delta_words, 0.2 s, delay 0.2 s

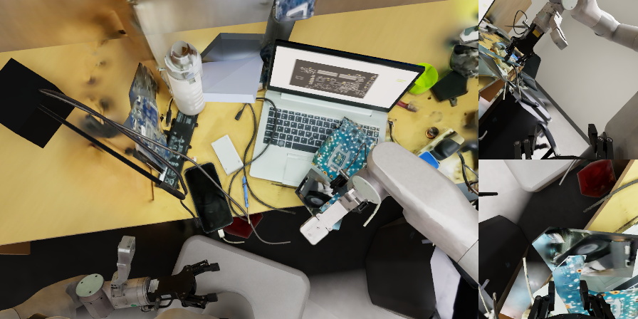R 232 902 131, -2 100 -1, -65 0 76, 32. L -57 879 -50, 98 -16 13, -1 -68 -74, 70. Camera 1000, 0 97 24, 100 0 0

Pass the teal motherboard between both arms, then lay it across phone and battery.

R left 16 up 11 away 7 cw 17 tipleft 1 close 32 L right 0
